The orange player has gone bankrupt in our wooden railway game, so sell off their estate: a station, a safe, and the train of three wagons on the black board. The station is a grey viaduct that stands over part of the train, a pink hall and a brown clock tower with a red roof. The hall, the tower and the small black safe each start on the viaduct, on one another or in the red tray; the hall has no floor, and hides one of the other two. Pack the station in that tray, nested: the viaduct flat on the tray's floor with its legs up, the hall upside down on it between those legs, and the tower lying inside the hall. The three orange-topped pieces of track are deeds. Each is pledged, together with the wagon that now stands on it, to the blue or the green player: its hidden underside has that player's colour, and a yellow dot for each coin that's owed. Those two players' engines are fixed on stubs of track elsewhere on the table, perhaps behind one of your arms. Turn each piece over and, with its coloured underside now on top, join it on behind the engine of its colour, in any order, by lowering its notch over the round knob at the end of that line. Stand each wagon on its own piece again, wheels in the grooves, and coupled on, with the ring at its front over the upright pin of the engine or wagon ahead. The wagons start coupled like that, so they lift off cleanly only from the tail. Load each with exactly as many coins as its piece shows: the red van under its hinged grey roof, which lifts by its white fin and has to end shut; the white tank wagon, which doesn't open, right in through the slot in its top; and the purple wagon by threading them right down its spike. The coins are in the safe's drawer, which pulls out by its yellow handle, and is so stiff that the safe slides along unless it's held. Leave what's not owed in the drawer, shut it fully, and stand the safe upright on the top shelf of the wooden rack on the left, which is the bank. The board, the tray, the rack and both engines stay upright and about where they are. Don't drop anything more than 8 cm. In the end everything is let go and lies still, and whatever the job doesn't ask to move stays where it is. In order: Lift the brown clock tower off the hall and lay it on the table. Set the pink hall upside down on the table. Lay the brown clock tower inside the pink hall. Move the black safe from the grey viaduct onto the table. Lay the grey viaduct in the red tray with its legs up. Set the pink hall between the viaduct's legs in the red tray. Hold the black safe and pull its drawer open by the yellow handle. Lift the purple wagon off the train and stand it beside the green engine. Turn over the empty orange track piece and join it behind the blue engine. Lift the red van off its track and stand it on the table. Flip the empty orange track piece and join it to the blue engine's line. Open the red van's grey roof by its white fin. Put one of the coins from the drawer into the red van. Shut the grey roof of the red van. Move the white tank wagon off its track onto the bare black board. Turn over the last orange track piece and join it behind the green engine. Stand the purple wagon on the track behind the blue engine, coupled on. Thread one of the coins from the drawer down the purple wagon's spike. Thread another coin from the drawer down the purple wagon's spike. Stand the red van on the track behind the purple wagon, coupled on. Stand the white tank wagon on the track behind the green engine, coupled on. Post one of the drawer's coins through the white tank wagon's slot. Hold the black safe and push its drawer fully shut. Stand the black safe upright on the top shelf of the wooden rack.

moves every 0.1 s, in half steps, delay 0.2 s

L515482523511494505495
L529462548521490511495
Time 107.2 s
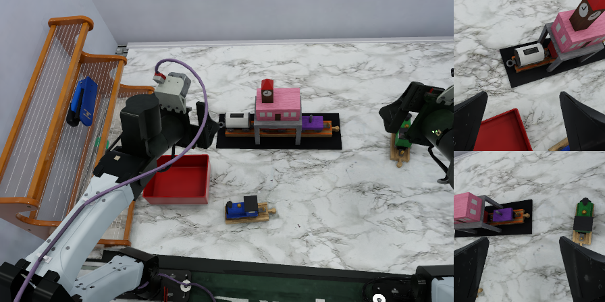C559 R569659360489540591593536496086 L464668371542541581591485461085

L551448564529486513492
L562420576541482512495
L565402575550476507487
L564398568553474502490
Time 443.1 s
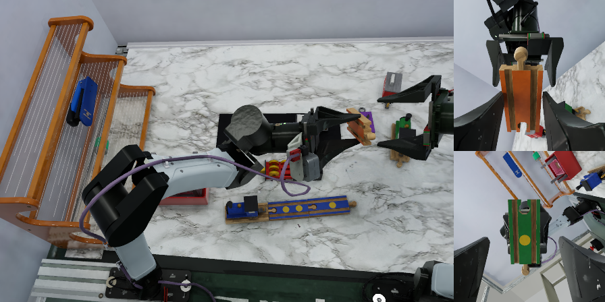C559 R554649349418539541508579440084 L544646342596478484508579439043

R475508505
R466508505
R470504512
R478500516
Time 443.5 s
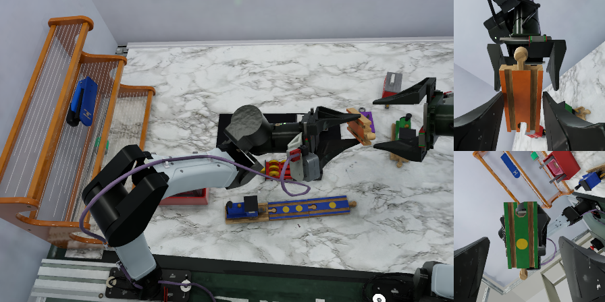C559 R550651349417540539509578438084 L544646342596478484508579439043

R485500517504504497500
R486502515
R487502513
R486502511
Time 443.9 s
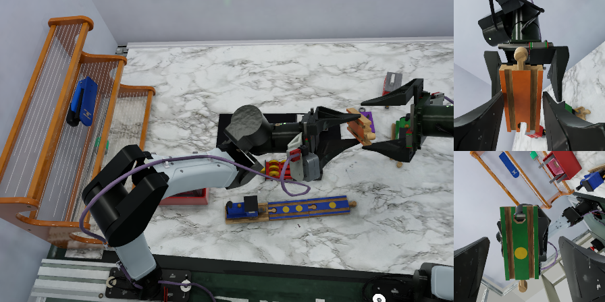C559 R547651350418540540509579439084 L544646342596478484508579439043

R490500511
R496498509
R498498508
R500498504
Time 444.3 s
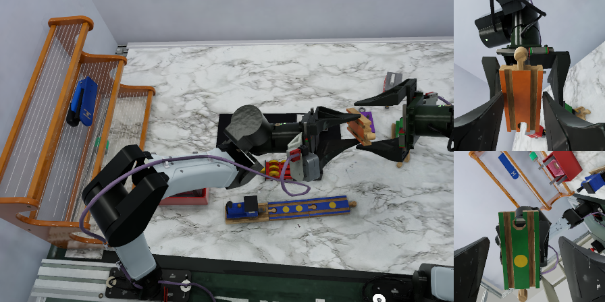C559 R544652351418541540509578439084 L544646342596478484508579439043

R499498502502500501500
hold
hold
hold
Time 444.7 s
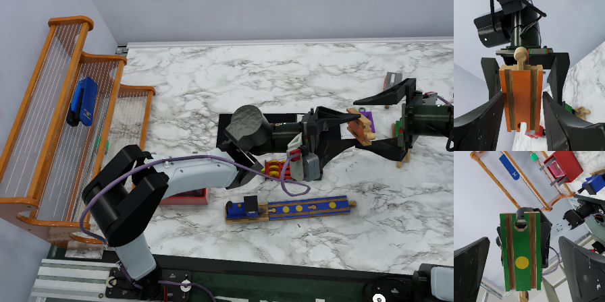C559 R544652351418541540509579439084 L544646342596478484508579439043

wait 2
R502498501502500501460
R502498501502500501460
R500498500501500503460
R500498500501500503460
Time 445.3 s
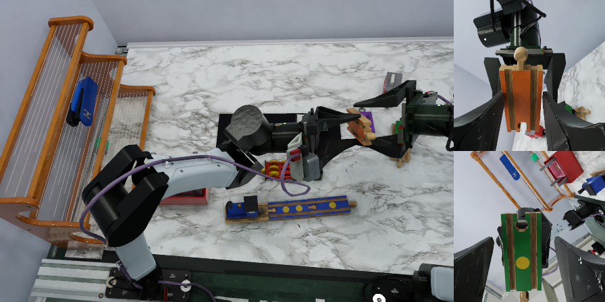C559 R544652351418540541509579439046 L544646342596478484508579439043

R501500498499500502460
R501498498499500502460
R501498498500500500460
hold
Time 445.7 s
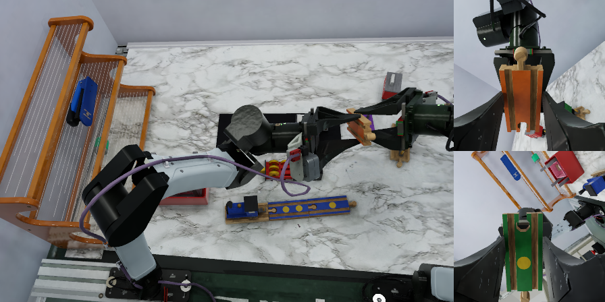C559 R544652351418540541509579440044 L544646342596478484508579439043

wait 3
L499498502500498500528
L499498502500498500528
L500498500500500500526
hold
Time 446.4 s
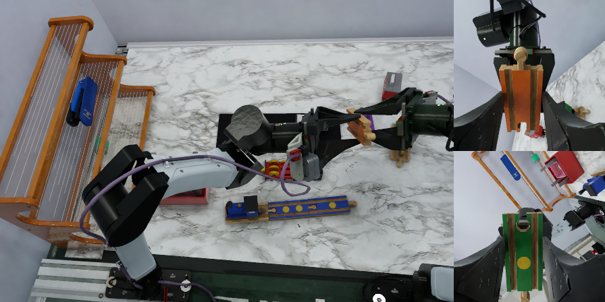C559 R544652351418540541509579440044 L544646342596478485508579439067

hold
hold
hold
L473496495
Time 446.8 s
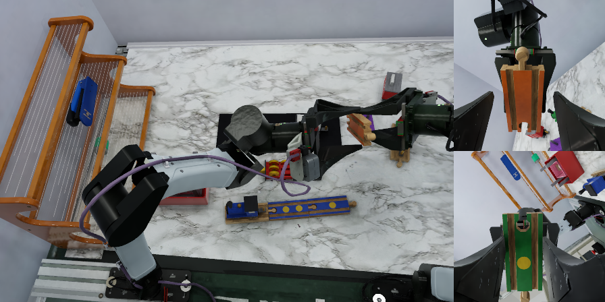C559 R544652351418540541509579439044 L544646342596477485509579439070

L445490493501502498500
L422492485
L407494485
R508520506510502485490 L433494482
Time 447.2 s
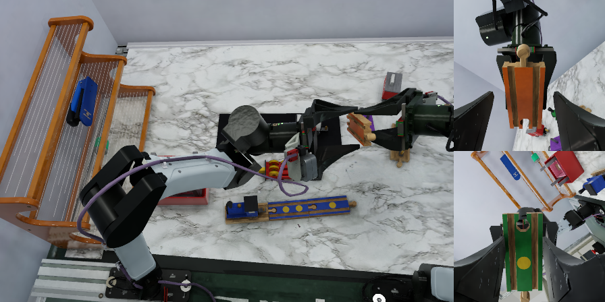C559 R544652351418540541508579439044 L539645343596477486510579440070

R513542513520502470490 L463500479499506502500
R528572521529504447490 L488514483496506504500
R538596526535506430490 L496526489492504507500
R554612530538504412490 L496528489490504506500
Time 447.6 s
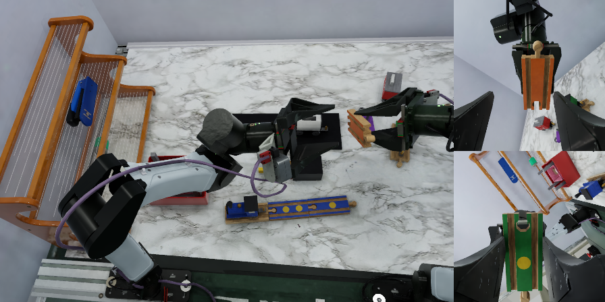C559 R546654352422545544515581443044 L532642342596475485512581442070

R566618533541502400490 L496528489490504506500
R583612535541498391490 L496526491492502507500
R597610533539498387490 L496526491492502507500
R611596529534494383490 L495528493492502507500
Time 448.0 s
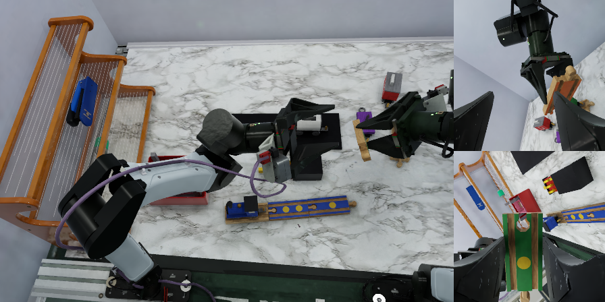C559 R552669353444564552547576456044 L532642342596475485512581442070

R622584525531492381490 L495528493491502509500
R629566520524490380490 L495528493492502507500
R636554515518490379490 L495526493492502507500
R630544509512492387490 L495526493492502507500
